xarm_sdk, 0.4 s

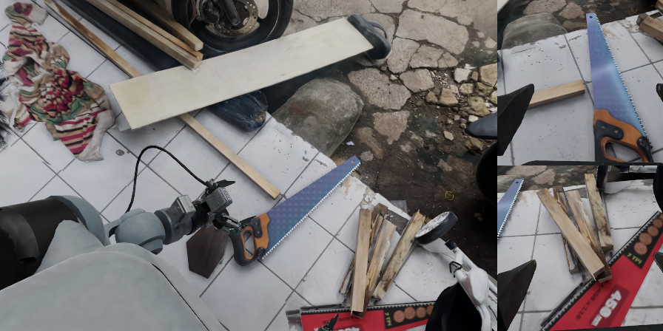R 287 -203 212, 78 14 -61, 17 -99 -1, 101. L 294 193 231, 80 -16 -58, -19 -98 2, 101. Camera 134 0 1188, 22 25 -94, 75 -66 0
right.set_servo_cartesian([286.7, -203.3, 211.8, -179.1, -52.4, 9.0])
right.set_gripper_position(850)
left.set_servo_cartesian([294.1, 193.1, 231.0, 178.0, -54.7, -9.2])
left.set_gripper_position(850)

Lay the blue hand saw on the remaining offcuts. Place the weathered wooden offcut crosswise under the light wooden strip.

right.set_servo_cartesian([292.5, -201.3, 204.5, -179.1, -51.9, 10.4])
right.set_gripper_position(807)
left.set_servo_cartesian([286.4, 186.7, 215.5, 181.9, -52.7, -23.3])
left.set_gripper_position(775)
